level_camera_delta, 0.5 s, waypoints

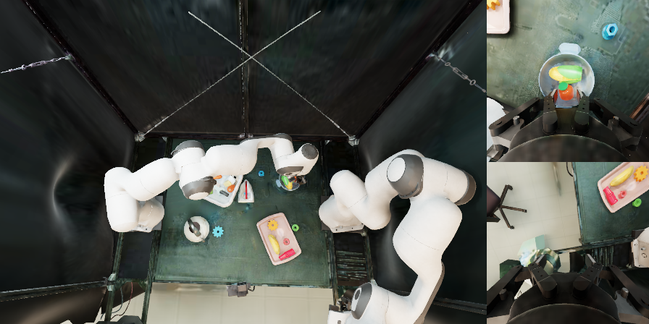R 344 1156 -190, 0 100 0, 20 0 98, 85. L 249 1320 414, 0 100 0, -41 0 91, 43. Camera 1377, -1 94 35, 100 1 0

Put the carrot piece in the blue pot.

R500500500 L497402500500500500499
